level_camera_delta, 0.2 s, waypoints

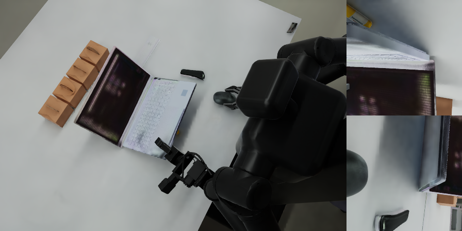R 242 1291 488, -90 41 13, 14 -1 99, 63. L -42 1193 253, -56 54 63, -55 -81 21, 63. Camera 1325, 0 95 30, 100 0 0

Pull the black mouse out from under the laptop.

R502506501500500500459 L500500500500500500499
